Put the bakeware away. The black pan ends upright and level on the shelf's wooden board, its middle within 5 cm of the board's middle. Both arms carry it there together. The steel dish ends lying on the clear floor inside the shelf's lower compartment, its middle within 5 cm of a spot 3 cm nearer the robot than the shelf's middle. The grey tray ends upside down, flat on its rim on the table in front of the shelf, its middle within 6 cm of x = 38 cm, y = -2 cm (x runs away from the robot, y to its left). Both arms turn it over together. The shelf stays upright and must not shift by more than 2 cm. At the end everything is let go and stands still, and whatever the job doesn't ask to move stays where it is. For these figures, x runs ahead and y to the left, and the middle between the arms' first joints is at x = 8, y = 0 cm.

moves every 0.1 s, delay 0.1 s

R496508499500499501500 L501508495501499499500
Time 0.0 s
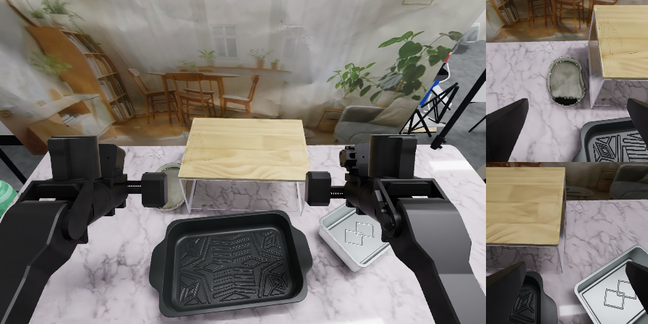C547 R552610339497563577600503501086 L441610337499563578600502500086

R492516498501499502500 L503515490502498497500
R487528496501498504495 L505528484502497495494
R485534494501498505495 L505534480502496494494
R483541491501497505495 L505540477503496494493
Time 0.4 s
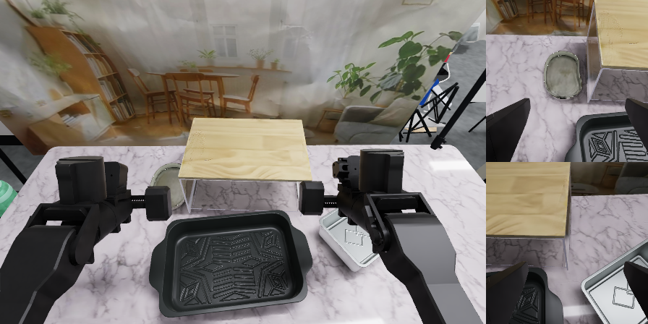C547 R547620337493563578600507503078 L443620331500561579600496503076

R481543488502496505500 L505543477503496494500
R482544486502496505494 L504545478503496493494
R483542485501497506500 L503546478503496493500
R487541486501498505500 L502544482503497495500
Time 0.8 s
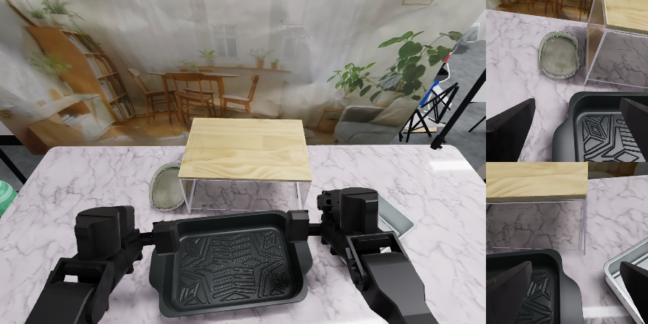C547 R541635332486561578599513507074 L445635323500559581599488508075

R490540488500498504500 L502543487502498496500
R494534493 L501536493502498497500
R497529496 L500530496
R499520498 L500520498
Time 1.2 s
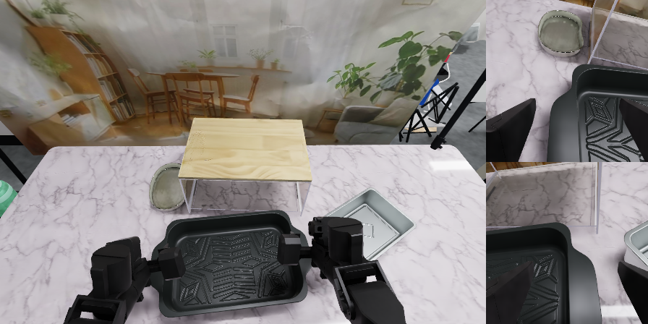C547 R538651327481560578598518510073 L446653318501556583598482511074

R499515498 L500514499
R500507500 L500507499
R500503500 L500502500
hold
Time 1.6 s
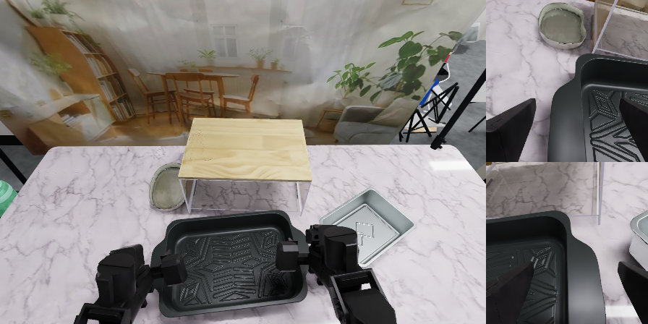C547 R537655327481560578598518510073 L445656317501556583598482511074

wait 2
R500505502 L499505502
R499512503 L500512503
R499521505 L500521504
R499526506 L500527505
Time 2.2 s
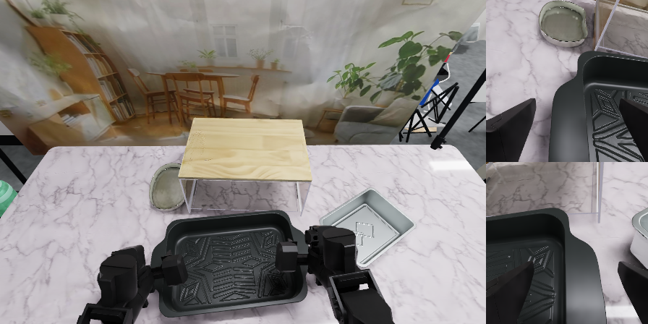C547 R537660328481560578598518510073 L445661318500556583598483511074

R500525506501499500500 L500525505
R500520505 L500520505
R499515503 L500515503
R499511502 L500512501
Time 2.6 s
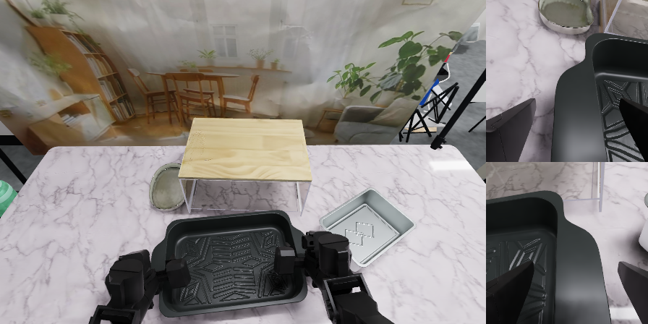C547 R537668330481559578598518511073 L445669320500555583598483511074

R500506501499500500460 L500505501500500500460
R500502500500500500460 L500502500500500500460
R500500500500500500460 L500501500500500500460
R501500501500501500462 L500501500500500500462
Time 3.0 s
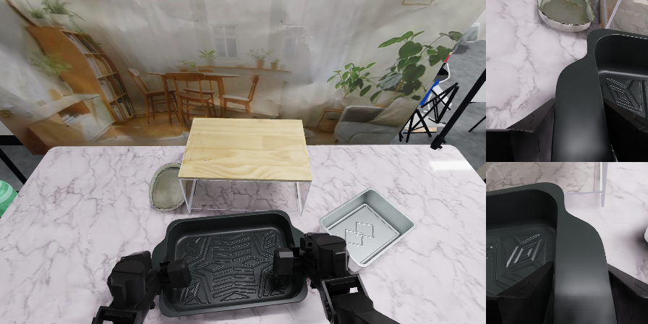C547 R537670330480559578598518511037 L445670320501555584598482511036

R501500500500500500465 L500502499499500500466
R500500500500500500466 L500502499499500500467
R500500500500500500466 L500501499499500500467
hold
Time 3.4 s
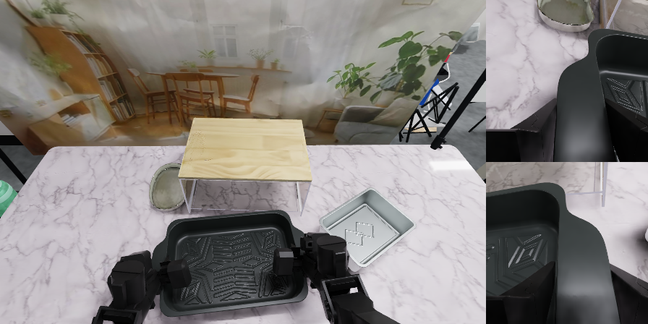C547 R537670330480559578598519511035 L445670320501555584598482511033

hold
hold
hold
R500493499 L500493498
R500485497 L500485496
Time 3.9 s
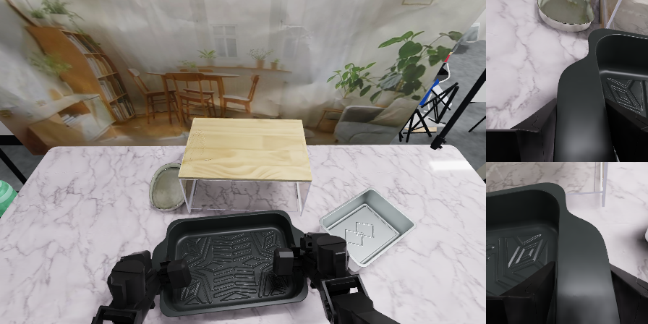C547 R537669329480560578598519511035 L445670319501556583598482511033

R500471495 L500469495
R501459494 L500459493
R503447492501501500490 L502447495
R504441492500502500490 L503440497501502500490
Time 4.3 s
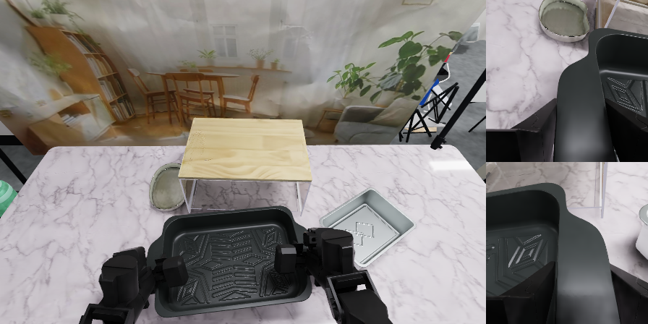C547 R537658327480560577598519511035 L445659317501557582598482511033

R506436496501503500490 L506435504502503500490
R509437498501504500490 L508437508501503500490
R511439502501504500490 L510438514501504500490
R510440506501504500490 L510439519501504500490
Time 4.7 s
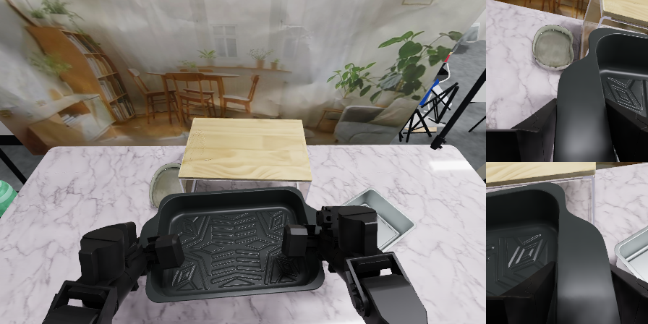C547 R540634326483560578598518507035 L448635320504556582598482508033

R510449519501504500490 L509448532501504500490
R509458531500503500490 L509457543501504500490
R508474545500503500490 L508473553501503500490
R506484552 L507483558501502500490
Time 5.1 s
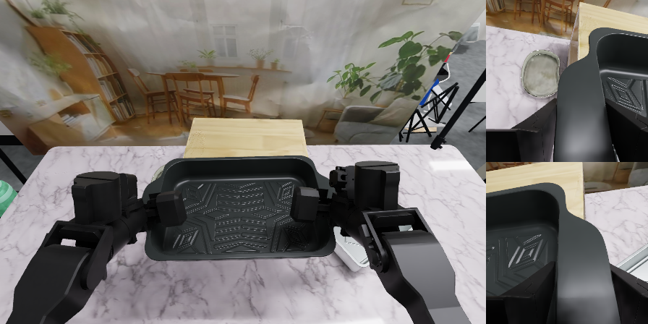C547 R544614338488560579598518501035 L452616337509557582598481503033

R504495556501501500490 L505492561501502501490
R504497557501502500490 L504494562
R504498557 L504496562502502500490
R504497557 L505495561
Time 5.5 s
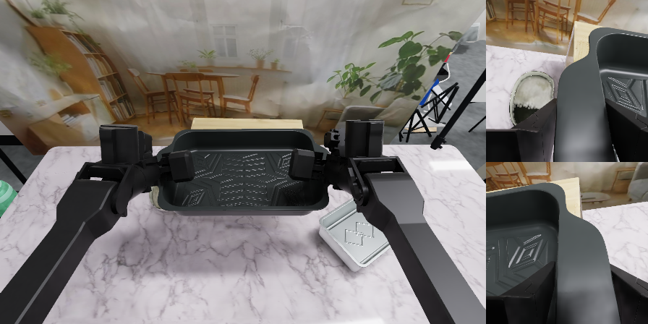C547 R545614361489560579598519499035 L453616362510557581598482501033

R504497557501501500490 L505495561
R504497557 L504494562502502501490
R503498552501502500490 L505495556
R503498547 L504497551
